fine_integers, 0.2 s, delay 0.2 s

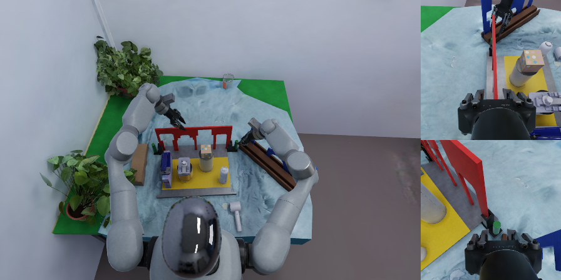R 703 -210 120, 29 41 -86, 81 -58 0, 43. L 697 115 269, 5 -50 -87, -100 -9 0, 43. Camera -132 -40 1397, 55 1 -84, 2 -100 1
70275,-21041,11959,-25089,-12883,-6784,4290,69681,11549,26916,20183,-18531,5439,4331

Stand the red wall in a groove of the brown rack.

70282,-21014,11970,-25089,-12903,-6780,4364,69576,8996,22744,20102,-18536,5330,3874
